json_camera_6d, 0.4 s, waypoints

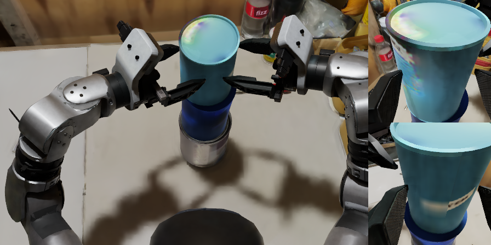R 79 -90 605, -89 -19 41, 36 -85 39, 60. L 6 -86 599, 83 -35 44, 52 76 -38, 64. Camera 864, -1 -44 -90
{"right": {"position": [0.079, -0.090, 0.605], "rotation": [-0.271, -0.497, -0.824, 0.356, -0.847, 0.394], "gripper": 0.060}, "left": {"position": [0.006, -0.086, 0.599], "rotation": [0.204, -0.543, -0.815, 0.523, 0.764, -0.379], "gripper": 0.064}}

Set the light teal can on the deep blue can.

{"right": {"position": [0.071, -0.082, 0.601], "rotation": [-0.261, -0.499, -0.826, 0.299, -0.856, 0.423], "gripper": 0.057}, "left": {"position": [0.022, -0.077, 0.594], "rotation": [0.202, -0.533, -0.822, 0.460, 0.792, -0.401], "gripper": 0.061}}
